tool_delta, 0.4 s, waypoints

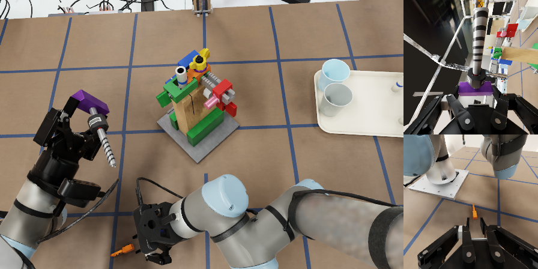R -180 753 60, -67 71 -21, -30 0 96, 30. L -245 516 301, 46 -25 85, 28 95 13, 81. Camera 809, -4 91 41, 100 4 0

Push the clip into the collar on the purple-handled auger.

R499504550508500493501 L500500500500500500460
